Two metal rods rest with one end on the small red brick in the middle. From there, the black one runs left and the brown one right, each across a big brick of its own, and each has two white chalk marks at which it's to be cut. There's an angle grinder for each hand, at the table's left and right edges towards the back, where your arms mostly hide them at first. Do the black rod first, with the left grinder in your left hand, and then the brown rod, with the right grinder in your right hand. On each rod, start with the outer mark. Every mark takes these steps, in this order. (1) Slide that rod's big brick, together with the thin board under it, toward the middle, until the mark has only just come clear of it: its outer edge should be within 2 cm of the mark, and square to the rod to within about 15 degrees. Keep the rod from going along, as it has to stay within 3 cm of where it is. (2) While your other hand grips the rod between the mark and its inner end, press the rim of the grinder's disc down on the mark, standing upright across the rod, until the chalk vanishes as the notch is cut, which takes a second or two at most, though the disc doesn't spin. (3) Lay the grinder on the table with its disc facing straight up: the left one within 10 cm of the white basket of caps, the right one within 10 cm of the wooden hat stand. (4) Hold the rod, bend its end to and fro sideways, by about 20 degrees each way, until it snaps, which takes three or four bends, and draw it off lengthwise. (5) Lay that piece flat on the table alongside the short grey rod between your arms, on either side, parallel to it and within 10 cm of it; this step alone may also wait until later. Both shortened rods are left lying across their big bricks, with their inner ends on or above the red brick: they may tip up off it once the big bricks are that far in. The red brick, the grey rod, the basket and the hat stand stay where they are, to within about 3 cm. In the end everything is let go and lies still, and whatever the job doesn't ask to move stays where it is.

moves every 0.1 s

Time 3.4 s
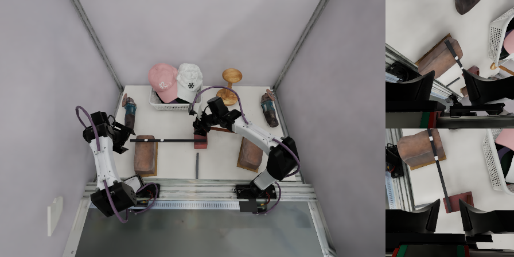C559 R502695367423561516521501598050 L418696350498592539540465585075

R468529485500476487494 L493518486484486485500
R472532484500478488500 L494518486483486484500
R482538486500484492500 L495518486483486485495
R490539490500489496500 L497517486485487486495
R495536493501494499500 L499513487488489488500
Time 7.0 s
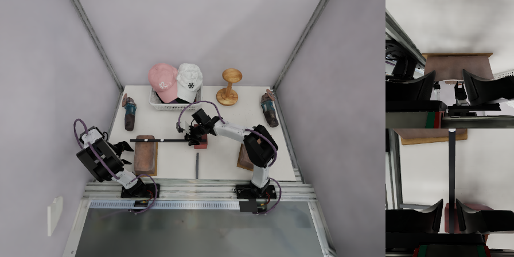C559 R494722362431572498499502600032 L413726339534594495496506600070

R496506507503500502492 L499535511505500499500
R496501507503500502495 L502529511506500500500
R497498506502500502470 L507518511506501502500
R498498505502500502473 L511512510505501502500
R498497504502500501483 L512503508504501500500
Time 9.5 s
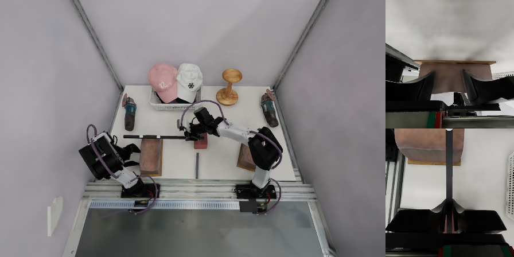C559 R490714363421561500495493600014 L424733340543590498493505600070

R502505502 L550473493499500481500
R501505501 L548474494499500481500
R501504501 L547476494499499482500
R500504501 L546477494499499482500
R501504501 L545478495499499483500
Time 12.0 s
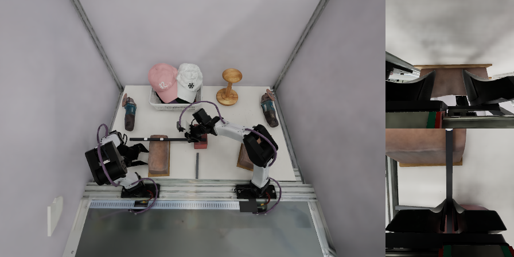C559 R493722364428570500499499600014 L432735342537593500495502600070

R499501497 L498502501
R499501498
R499501498
R499500498
R499500498
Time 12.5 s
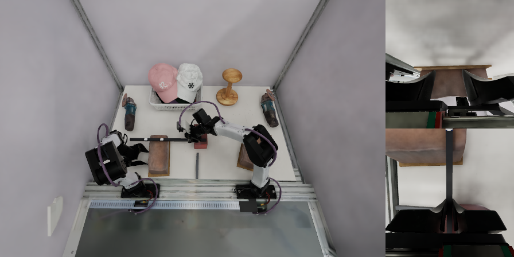C559 R493722364429570500499500600014 L432736342536593500496501600070

hold
hold
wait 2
L498476500500500505500
L495453500500500510500
L492432501500500515500
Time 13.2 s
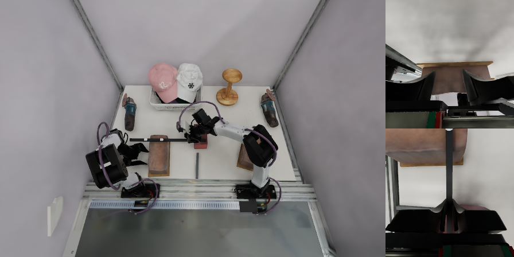C559 R493722363429570499499500600014 L432730342531595501498500600070

L488419504500498518500
L487433505499500516500
L487449505497503513500
L484470514500509510500
L480481525504514509500
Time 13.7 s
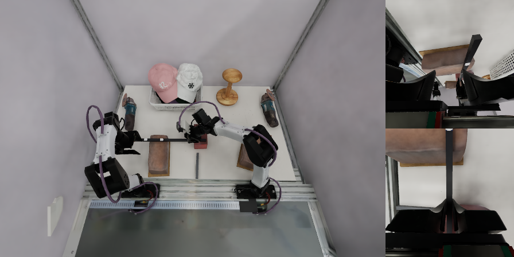C559 R493722363429570499499500600014 L427709348514599505505494600070

L478488535509519508500
L476489542512523508500
L475488548515525508500
L473487552517526508500
L473488553518526508500
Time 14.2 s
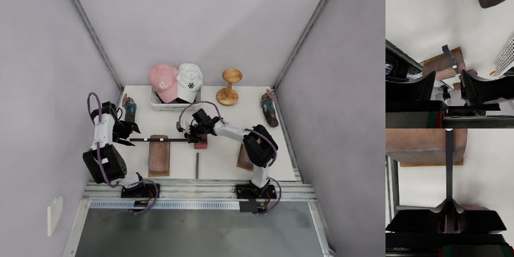C559 R493722363429570499499500600014 L421707361511599511531486594070

L473488553519527508500
L473487554519526508500
L472487555520526507500
L473488555520526507505
L473490555520526506505
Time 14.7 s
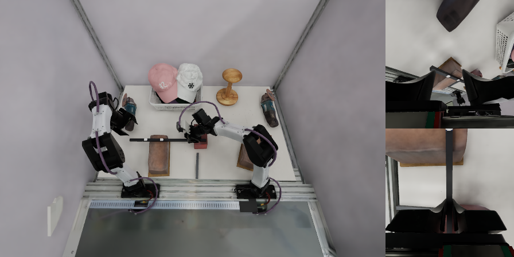C559 R493722363429570499499500600014 L413706377509597523559476577072

L474492556520526506507
L473494557520525506500
L478494548517520505500
L477496548517519505500
L477497549517519505500
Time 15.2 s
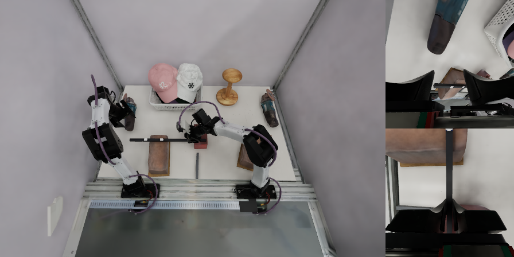C559 R493722363429570499499500600014 L407708391512594532577470556077

L478496548517518504500
L476499550517518504507
L477499548517518504507
L477498547517517504505
L482495537515513503500
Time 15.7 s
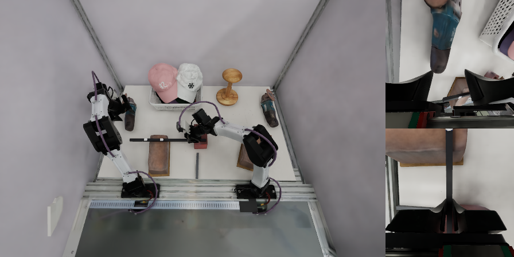C559 R493722363429570499499500600014 L400713404517590539587468537083

L485494532514511503500
L486492530513510502500
L485491531513509502500
L485492530513508502500
L487493525511507502500
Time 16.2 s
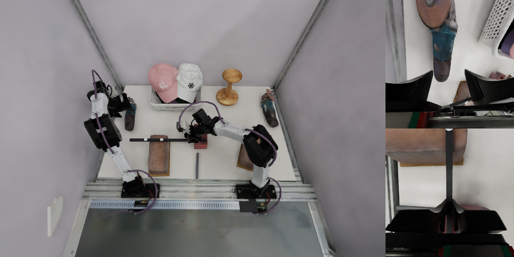C559 R493722363429570499499500600014 L398715410519588543591468526083

L488492523511506501500
L488490524511506501500
L488491523510505501500
L488491523510505501500
L490491519509504501500
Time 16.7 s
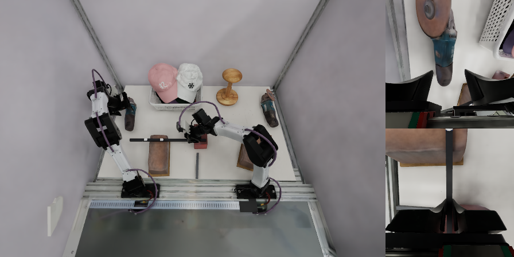C559 R493722363429570499499500600014 L396716413521587545593468519083

L491490516508503500500
L492489514508502500500
L492489513508501500500
L493490512507501500500
L493490512507501500500
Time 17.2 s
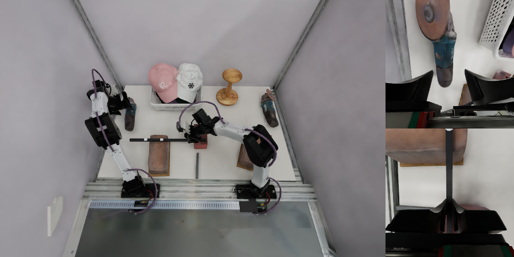C559 R493722363429570499499500600014 L396715414521586546593468517083

L493490511507500500500
L495492510505500500500
L498496506503500500500
L500498503
hold
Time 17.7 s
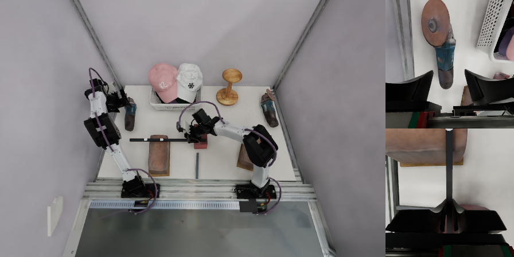C559 R493722363429570499499500600014 L394713417521583551593467515083

L501502499
L501502499
L501502498
L501502499
L501502499
L501502499
L501502499
L501502498
L500502499
L499517501
L498531503498499500500
L499532503
L501536506
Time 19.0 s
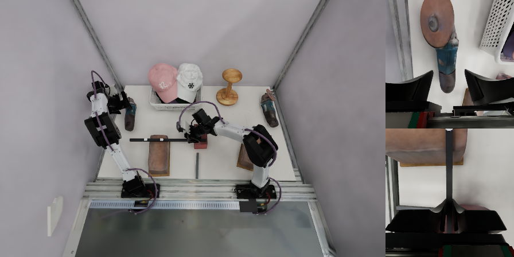C559 R493722363429570499499500600014 L394719418522584550593467515083

L503534509
L505532513
L508534514
L508529513
L506523510
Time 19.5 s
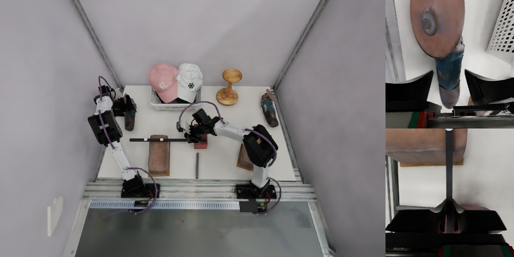C559 R493722363429570499499500600014 L396730422523584550593466514083

L502514506499497501460
L500507503499497501460
L500505500499497501460
L499505500499497502460
L499505500499497502460
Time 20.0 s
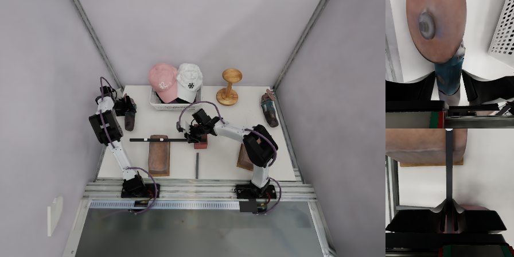C559 R493722363429570499499500600014 L396732423523583550593466514067

L499505500499497502460
L498485510505498502490
L498465520512499502490
L499445527519500502490
L498425535525501503490
L498426534524501503490
L498427534524501503490
L498427534524501503490
L498427534524501503490
L498428534524501503490
L498428534524501503490
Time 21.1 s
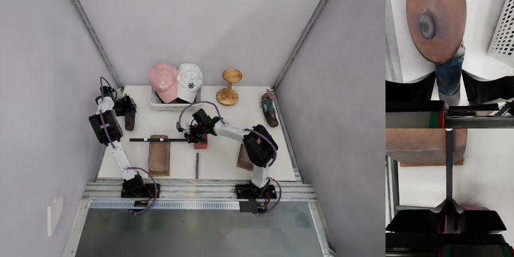C559 R493722363429570499499500600014 L396732423523583550593466515067

L498428533524501504490
L498430532523502504490
L497432528522502504490
L500420516518503500490
L500429509515503499490
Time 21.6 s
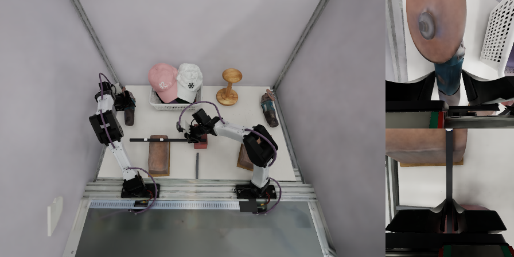C559 R493722363429570499499500600014 L396722430521577560594466510067

L505425496509503496490
L512431478501503492490
L517437460493503488490
L519452447488503485490
L520464438484503483490
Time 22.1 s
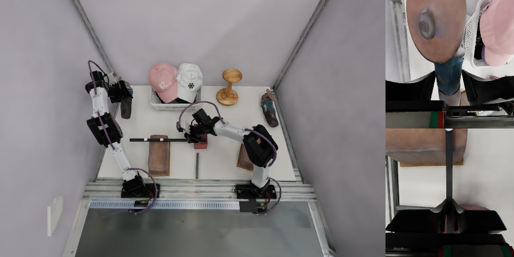C559 R493722363429570499499500600014 L399701427528574561591460507067

L518475441484503483490
L519482440484503483490
L521486441485504483490
L523487441486504483490
L523489449488504484490
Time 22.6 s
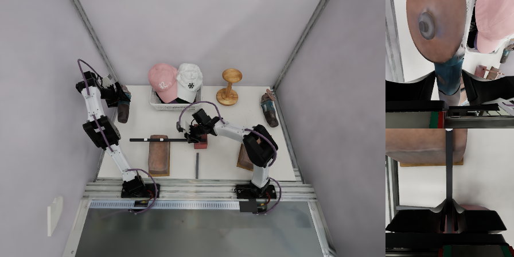C559 R493722363429570499499500600014 L401694413535577552587452513067

L525493451487505483490
L525499454486505483490
L525504455485505483490
L524506457485504483490
L523505458486503483490
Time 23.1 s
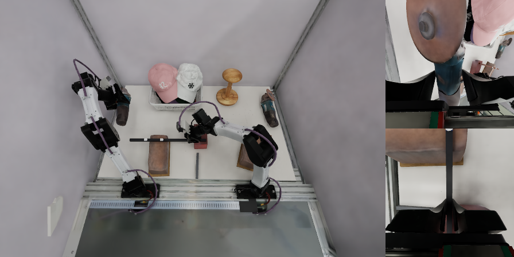C559 R493722363429570499499500600014 L403690406540578548584448514067

L522503460487503483490
L523502461487503483490
L523502462487504483490
L524503462487504483490
L524505463486504483490
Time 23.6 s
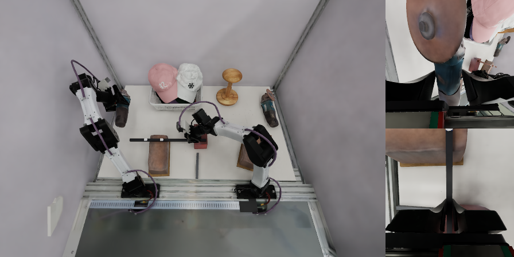C559 R493722363429570499499500600014 L403689403541578547583447515067

L524505465487503483490
L523505467487503483490
L523505469488503484490
L522505470488503484490
L522505471488502484490
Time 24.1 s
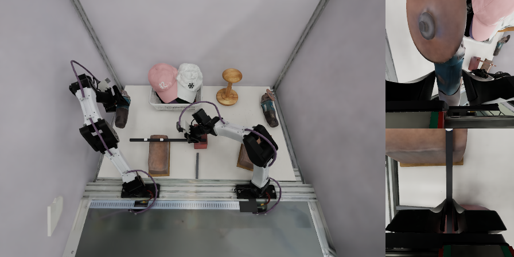C559 R493722363429570499499500600014 L404689401542578546583446515067

L522506471488502484490
L521505472488502485490
L519503475489502487490
L516501481491502489490
L514500485493501491490
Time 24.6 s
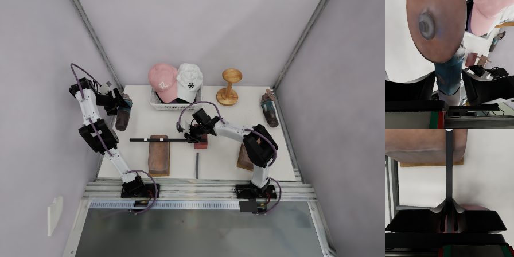C559 R493722363429570499499500600014 L407690397549577541579440517067

L511500488494501493490
L509500490495500495490
L506499493496500496490
L505499496498500497490
L503499499
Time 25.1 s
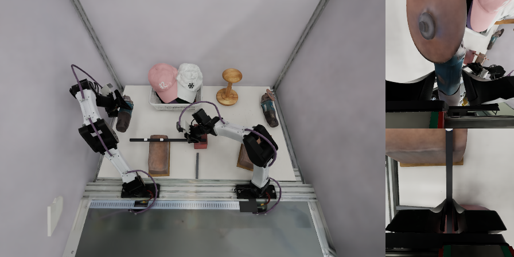C559 R493722363429570499499500600014 L408690394552577538577439519067

L502498500
L502498500
L502499501
L502499501
L502499502
L501499502
L502498502
L502499502
L502498502
L502499502
L511498490500500496490
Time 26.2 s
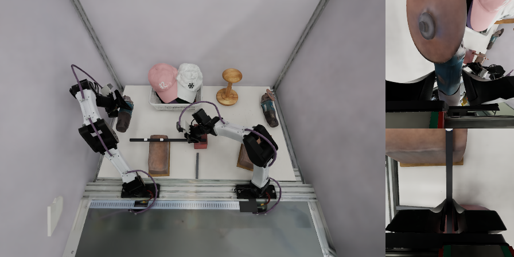C559 R493722363429570499499500600014 L409690394552577537576438519067

L520497478500501494490
L529496467499501492490
L533491462499502491490
L534489464501502490490
L534491467502502490490
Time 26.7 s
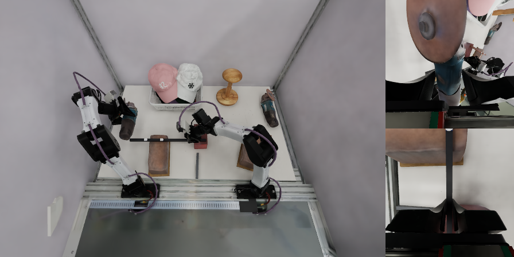C559 R493722363429570499499500600014 L418689381557574536573434520067

L534495468500502489490
L534499467499503489490
L533499469498503488490
L534501468498503487490
L535501467497503487490
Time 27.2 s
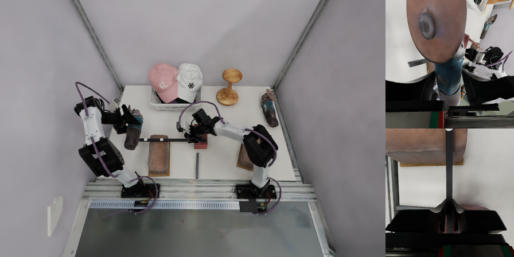C559 R493722363429570499499500600014 L428687366562570536568430519067

L532502471497503487490
L529503473497503488490
L527504476496502488490
L526506475495502488490
L526508474495502489490
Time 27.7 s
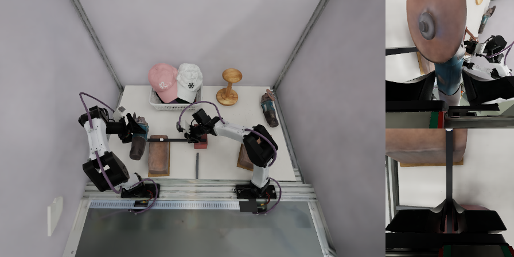C559 R493722363429570499499500600014 L436688354565567536566427518067

L520506483495502489490
L518505485495502489490
L517505488494502488490
L517507487494502488490
L514506490493502489490
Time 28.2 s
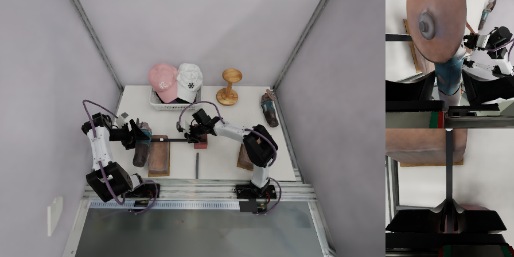C559 R493722363429570499499500600014 L441690347566566535565426517067

L513504492494502489490
L512502494494502489490
L513504493493502489490
L513503492493502489490
L513503492493502489490
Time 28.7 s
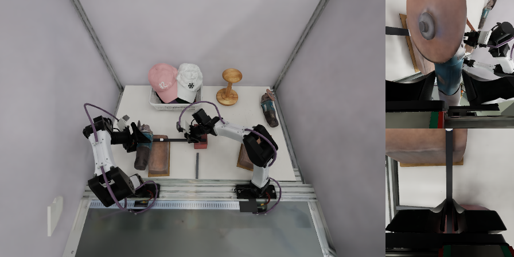C559 R493722363429570499499500600014 L442690344567565536565425516067

L513503492492502488490
L513503493492502488490
L512502495492502488490
L510501497492501488490
L509500499492501488490
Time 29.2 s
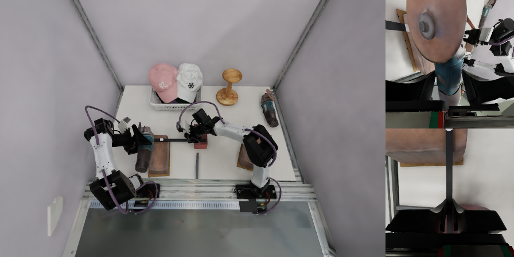C559 R493722363429570499499500600014 L444691342567565536564425516067

L509500500492501488490
L509500500492502488490
L509500500492502489490
L508500500492501489490
L508499501493501490490
L507498502496500491490
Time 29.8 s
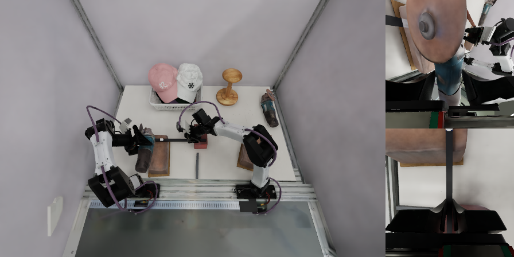C559 R493722363429570499499500600014 L444692341570565531562424520067

L506495502499500492490
L506493502501500493490
L506491502502500494490
L506491502502499494490
L506491502502499494490
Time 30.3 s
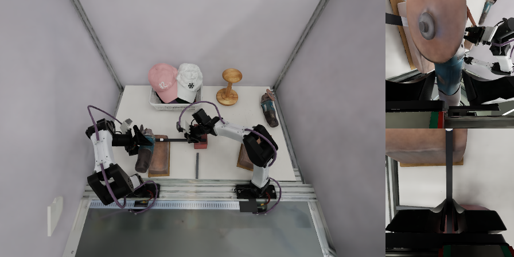C559 R493722363429570499499500600014 L444693341571565529561424521067

L506491502502499494490
L506491503502499494490
L506491503503499494490
L505491503503499494490
L505491504503499494490
L509498503503499494490
L512504503503500495490
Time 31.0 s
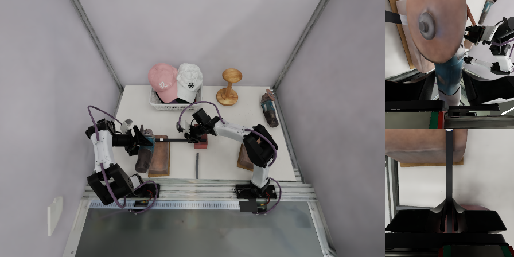C559 R493722363429570499499500600014 L445694341571564528560423522067

L512509504503499495490
L509510505504499496490
L504509504502497497490
L501510503499497498490
L501505503499497498490
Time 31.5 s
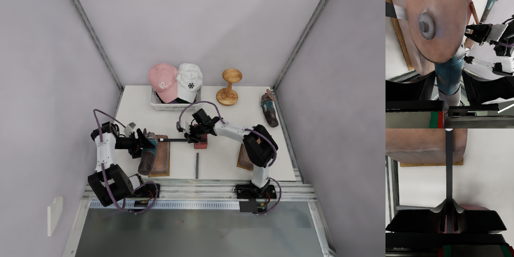C559 R493722363429570499499500600014 L447699339572564526560423524067

L502502503
L502501503
L501501503
L501501503
L501501503
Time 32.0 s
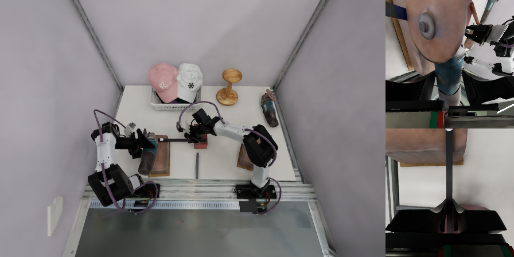C559 R493722363429570499499500600014 L447699340572564526559423525067

L501500502
L501500502
L501500502
hold
L499480511505501502490
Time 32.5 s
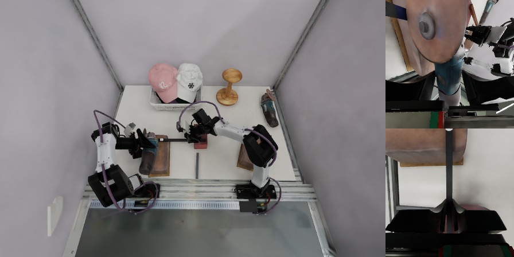C559 R493722363429570499499500600014 L447699340572564527558423526067

L497460521510503506490
L489458533514506512490
L481460542518508517490
L473481544516508521490
L467500542512508525490
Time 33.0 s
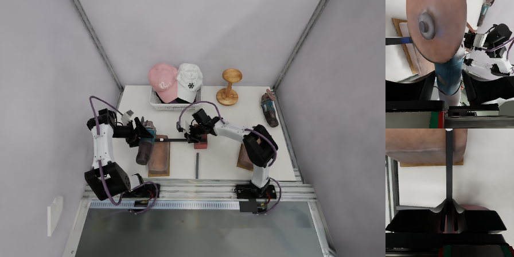C559 R493722363429570499499500600014 L445688350568567530565426516067

L469507534511507524490
L465508538514508527490
L461505542517509529490
L464500540518509527490
L460500546519509528490
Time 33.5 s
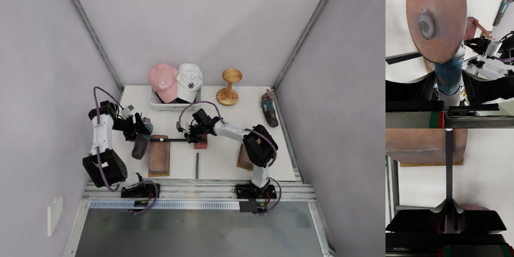C559 R493722363429570499499500600014 L438694359558577527578438510067

L457501549519509530490
L459499545518509529490
L457498548519509531490
L456496548520509531490
L455493547519509531490
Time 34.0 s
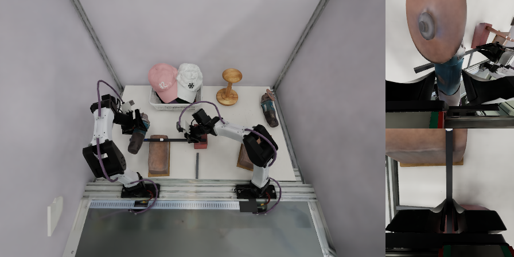C559 R493722363429570499499500600014 L431698368546585526587451502067

L460490542518507527490
L461488540518507527490
L462486538518506526490
L463485537518506526490
L463484538518506525490
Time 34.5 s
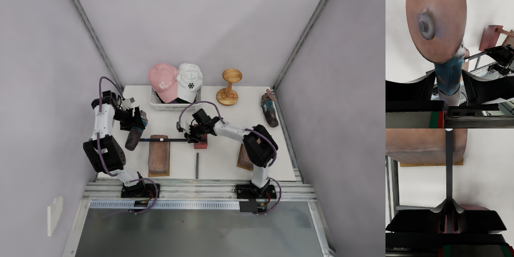C559 R493722363429570499499500600014 L426700373539588527592460497067

L464484537518505525490
L464483537518505524490
L464482537519505524490
L464481537519505524490
L464480537519505524490
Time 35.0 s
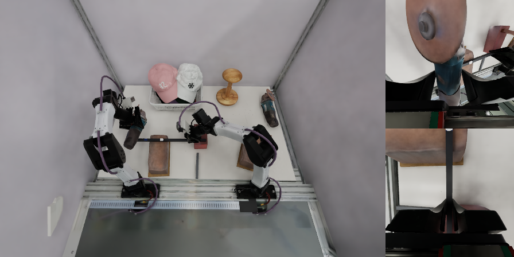C559 R493722363429570499499500600014 L424702375535590527593465495067

L465479535518504523490
L467478534518504522490
L469478532518503521490
L469478531518503521490
L470478530517503521490
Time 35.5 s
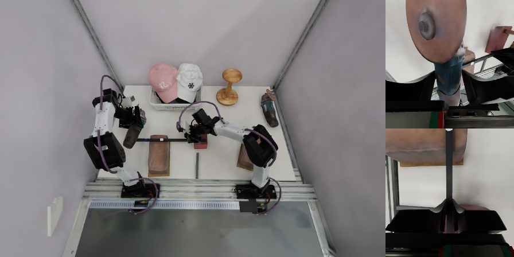C559 R493722363429570499499500600014 L423702377534590527594467494067

L470478530517503521490
L471478529517503520490
L473482526515501517490
L477487519511500514490
L482492512507499511490
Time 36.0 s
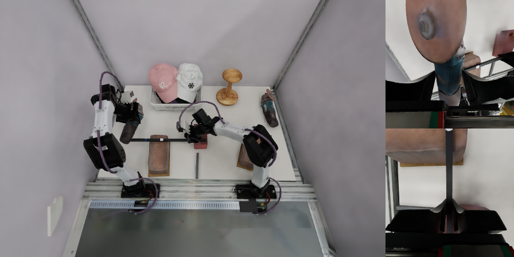C559 R493722363429570499499500600014 L418698383525590536597479486067

L487494506505498508490
L491495504503498506490
L494495503503498504490
L496495502503499502490
L499495502503499501490
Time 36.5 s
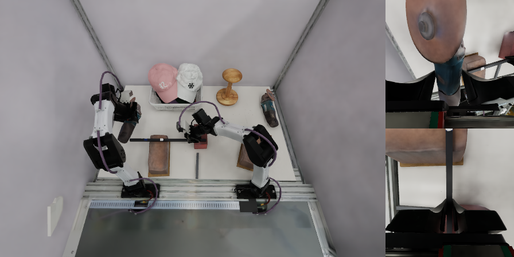C559 R493722363429570499499500600014 L416698384519591538598485487067

L500495501
L500497501
hold
L500502500
L500503501
L500503501
L500503501
L500503500
L501503500
L501503500
